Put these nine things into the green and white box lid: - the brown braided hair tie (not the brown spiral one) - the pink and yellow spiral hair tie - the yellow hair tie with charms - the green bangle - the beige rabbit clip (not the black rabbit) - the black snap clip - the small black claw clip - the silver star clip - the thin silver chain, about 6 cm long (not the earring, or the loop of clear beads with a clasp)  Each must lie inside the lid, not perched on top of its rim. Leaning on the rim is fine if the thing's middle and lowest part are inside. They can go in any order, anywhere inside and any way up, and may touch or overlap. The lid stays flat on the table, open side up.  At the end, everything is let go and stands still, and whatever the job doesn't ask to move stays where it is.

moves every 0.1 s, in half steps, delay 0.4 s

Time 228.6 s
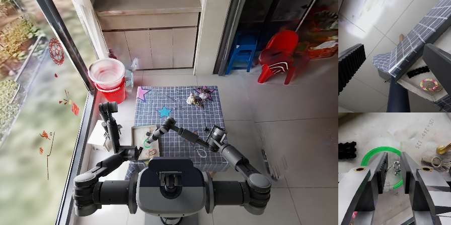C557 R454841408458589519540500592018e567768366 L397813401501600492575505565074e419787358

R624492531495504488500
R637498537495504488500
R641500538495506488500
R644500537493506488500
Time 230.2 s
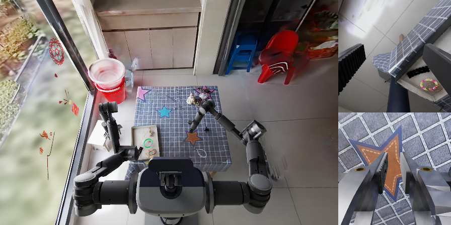C557 R549835427490599505547500588018e620760373 L397813401501600492575505565074e419787358

R578532517496504493516
R539534508499502498511
R512530502
R502518499
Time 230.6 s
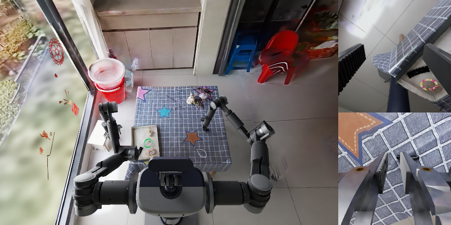C557 R575838433498600500549501587022e627758371 L397813401501600492575505565074e419787358

R501506498
hold
hold
hold
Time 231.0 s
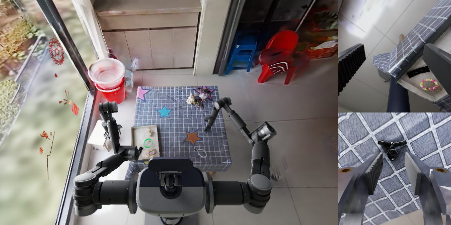C557 R579843434499600500550501587032e629759370 L397813401501600492575505565074e419787358

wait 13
R499510498500498500500
R497520497500494500500
R499522496
R501520498
R498514499
R499508498
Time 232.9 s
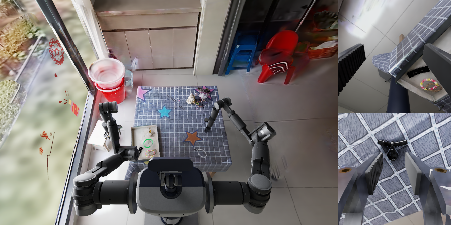C557 R579845434499600500548500588032e629760370 L397813401501600492575505565074e419787358

R501504498500498500467
R500502500500498500467
R500500500500500500479
R500500500500500500483
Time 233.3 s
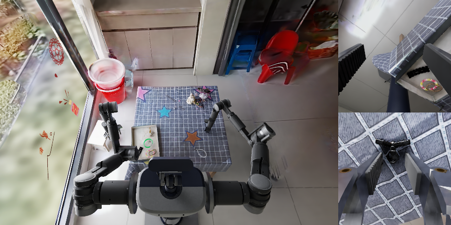C557 R579848434499600500548500588032e629761369 L397813401501600492575505565074e419787358

R500496500500500500484
R500490500500500500484
R500476500
R500464500
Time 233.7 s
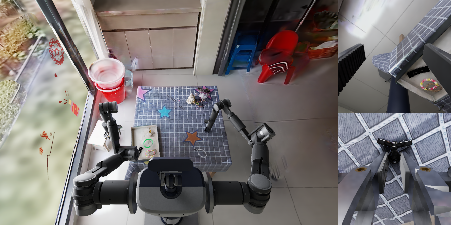C557 R579848434499600500547500588016e629761369 L397813401501600492575505565074e419787358

R501474504
R501490504
hold
hold
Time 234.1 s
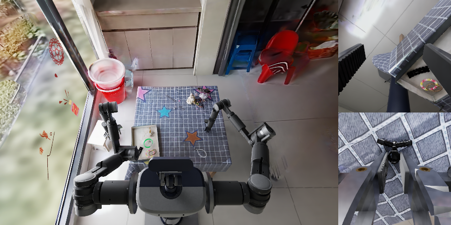C557 R579845433499600499547501588016e629760369 L397813401501600492575505565074e419787358

R487490494
R476482489500498500490
R439478473502490501490
R408478460503486503490
R384482449503484505490
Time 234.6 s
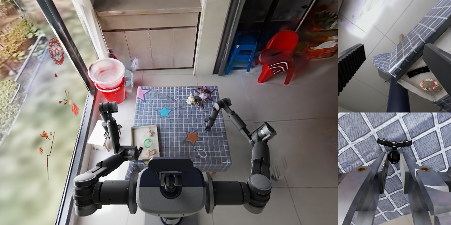C557 R579843433499600500547501588016e629759370 L397813401501600492575505565074e419787358

R375486442503482505490
R370488438503480503490
R370488440503482503490e425526507
R368488440503482505490e417526505
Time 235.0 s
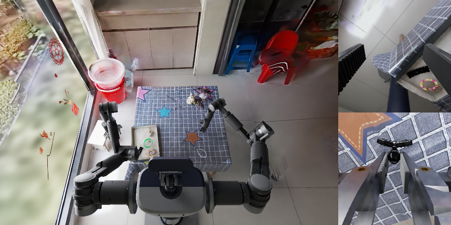C557 R563838426498600501541500591016e624760371 L397813401501600492575505565074e419787358

R364488437502482507490
R368488438503480505490
R368486438503480503490
R368486438503482503490
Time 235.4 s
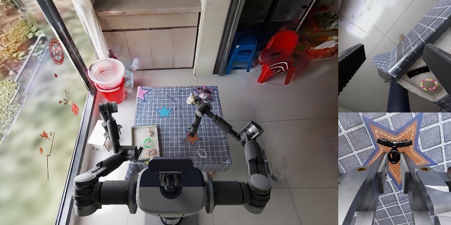C557 R537836414495600503529499596016e610763373 L397813401501600492575505565074e419787358

R366486437503482505490
R367486435503482505490e394506483
R367484435503482505490e392502476
R368490433503482505490
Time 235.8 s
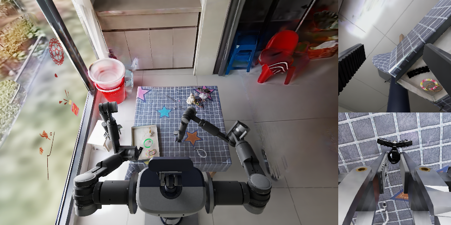C557 R510833401492600504516497599016e592765373 L397813401501600492575505565074e419787358

R373498437503482505490
R404518451501486502490
R436534464499490502490
R470542481
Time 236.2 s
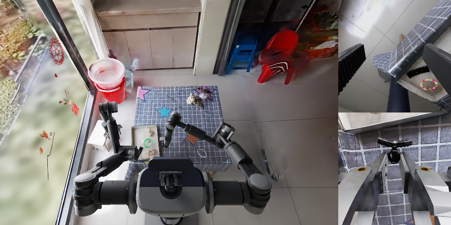C557 R484831390488599506505495600016e573765369 L397813401501600492575505565074e419787358

R492544491
R501530498
R501518498
R500508500500500500514
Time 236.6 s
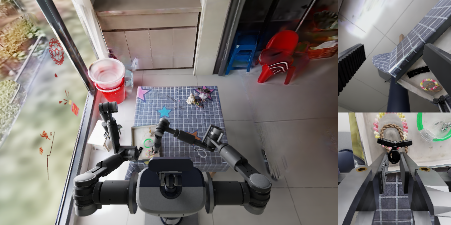C557 R470837382486599505497494600016e561766365 L397813401501600492575505565074e419787358

R501504498500500500514
R500502500500500500512
hold
hold
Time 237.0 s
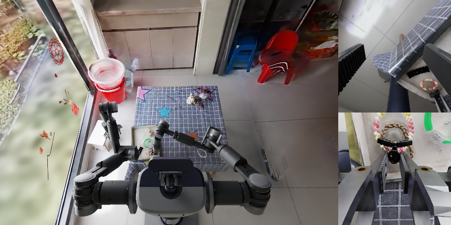C557 R470841382486599505497494600016e560768364 L397813401501600492575505565074e419787358

hold
R500482500
R500466500
R523460494499520498500
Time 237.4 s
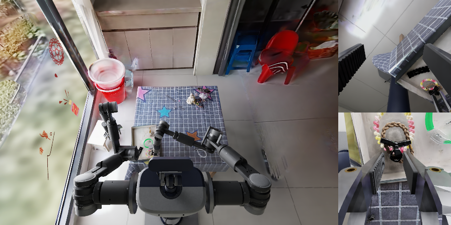C557 R470842382486599505497494600027e560768364 L397813401501600492575505565074e419787358

R546462487497538497500
R571480477493556494500
R592496471492570493500
R598508466490574493500
R597516468490574493500
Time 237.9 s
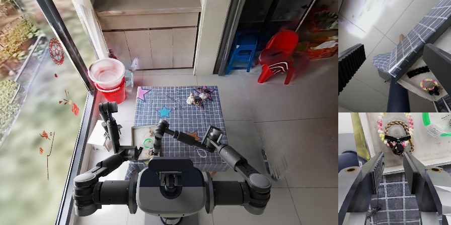C557 R474835380489599505511496599027e563768364 L397813401501600492575505565074e419787358

R583530473492562493500
R566542476493548496500
R536542486495524496500
R512538495498506499500
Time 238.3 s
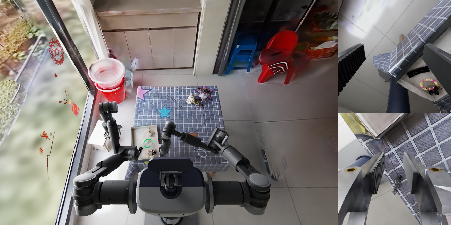C557 R494835373497600502563500578027e572775363 L397813401501600492575505565074e419787358

R502520499
R502506499e505496504
Re500492506
hold
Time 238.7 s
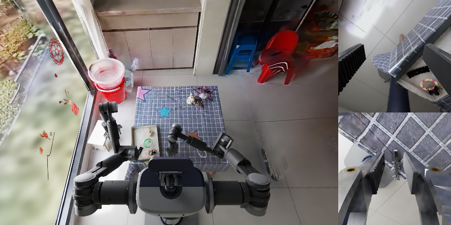C557 R502842371499600500578501563027e578782360 L397813401501600492575505565074e419787358

hold
hold
R503510503500496500500
R506520508500492500500
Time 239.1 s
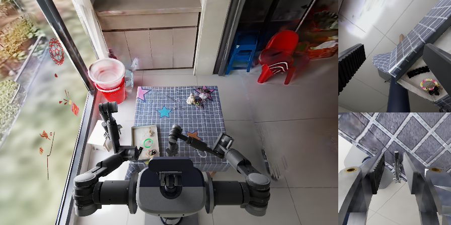C557 R502843370499600500578501563027e579783360 L397813401501600492575505565074e419787358

R505522506
R501520502
R500514500
R502508499
R501504498500500500472
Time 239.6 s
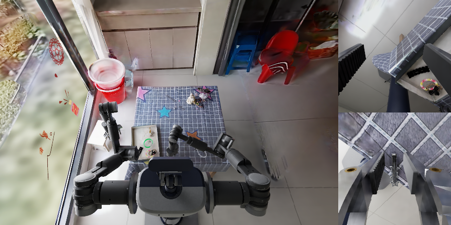C557 R503846372499600500576501565027e580783360 L397813401501600492575505565074e419787358

R500502500500500500472
R500500500500500500483
hold
R500500500500500500495
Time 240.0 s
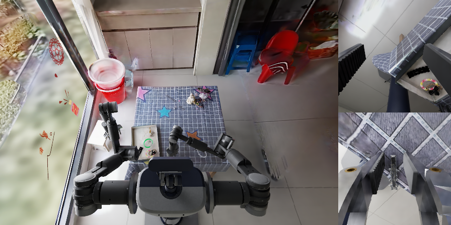C557 R503848372499600500576501565010e580783360 L397813401501600492575505565074e419787358

R500500500500500500494
R500496500
R500490500
R500476500
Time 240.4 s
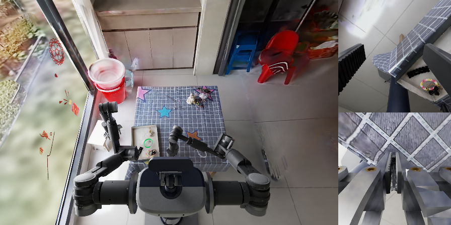C557 R503848372499600500576501565006e580783360 L397813401501600492575505565074e419787358

R499464502e495478517
R498476501e496482513
R499490504
hold
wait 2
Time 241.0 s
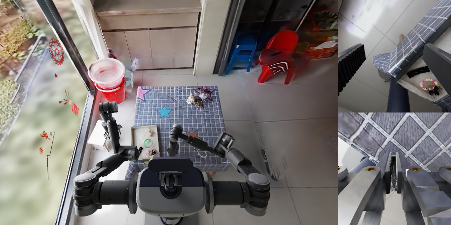C557 R503843372499600500576501565006e580781361 L397813401501600492575505565074e419787358

R493488502
R489476503499504502494
R454466513501518511494
R425462521501530517494
R396468525499538523494
R380476531500544527494
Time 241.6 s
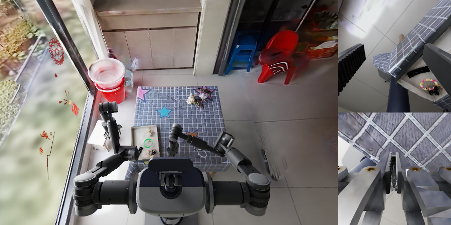C557 R502841372499600499577501564006e578780362 L397813401501600492575505565074e419787358

R376480530500546527494
R377482528500546527494
R380490525500544527494
R377498526500544529494e450500473
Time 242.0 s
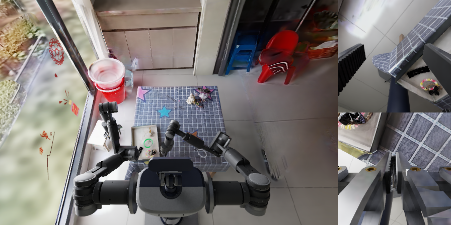C557 R483834379484599503590514540006e570779360 L397813401501600492575505565074e419787358

R403520519499534523494e465502477
R431540513500524515494
R466544502498514506494
R489538495
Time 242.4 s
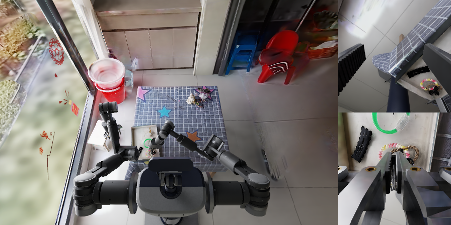C557 R457832386466593513594534507006e560781354 L397813401501600492575505565074e419787358

R499526498e510498507
R501516498e512494514
R503508505502500501514
R501504502502500501514
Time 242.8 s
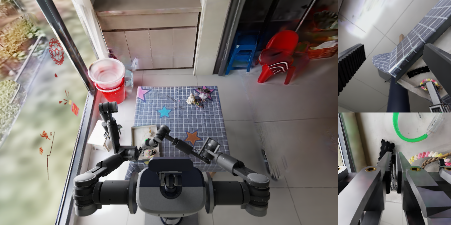C557 R448840388462591517592539496006e556782351 L397813401501600492575505565074e419787358

R502502501500500500512
hold
hold
hold
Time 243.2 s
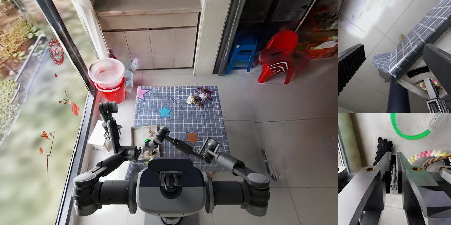C557 R448842388462591517592539496015e557781351 L397813401501600492575505565074e419787358

R502484501
R502468501
R524440503499500496540
R550420507497500491540
R588430514494500486531e536460553
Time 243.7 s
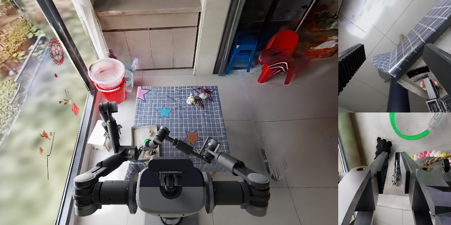C557 R448841387462591517592539496017e557780352 L397813401501600492575505565074e419787358

R620450517493500481513e557464554
R639470525492500477500
R640480519490502476500
R640482519492502477500
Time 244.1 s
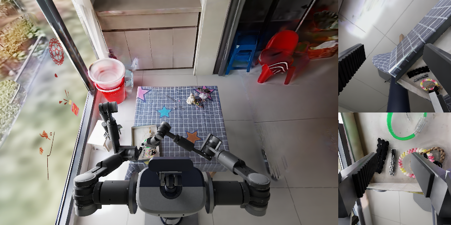C557 R462827387470595512595531495057e562776359 L397813401501600492575505565074e419787358

R639484516492500479500
R631486516492500479500
R623486516491502481500
R586488513494502486500
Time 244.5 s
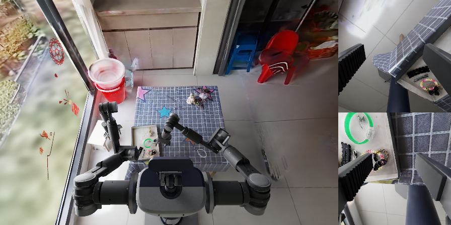C557 R487823389485599506599515493059e572771366 L397813401501600492575505565074e419787358

R553494510497502491500
R524498503
R508500502
hold
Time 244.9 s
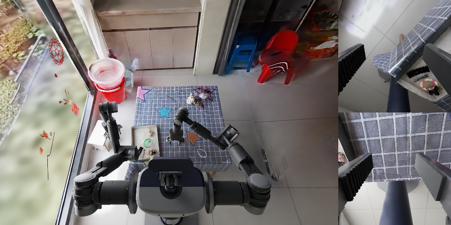C557 R512821392499600500600501492059e582769370 L397813401501600492575505565074e419787358

hold
hold
hold
hold
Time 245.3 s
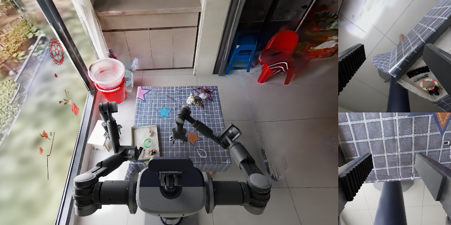C557 R514821392500600499600500492059e584768371 L397813401501600492575505565074e419787358

hold
hold
hold
hold
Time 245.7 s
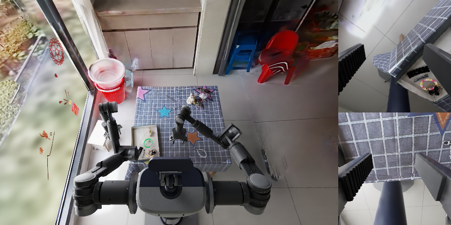C557 R514821392500600499600500492059e584768371 L397813401501600492575505565074e419787358

hold
hold
hold
hold
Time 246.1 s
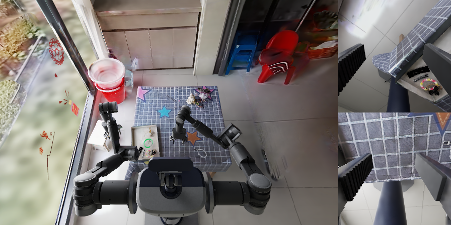C557 R514820392500600499600500492059e584768371 L397813401501600492575505565074e419787358

done
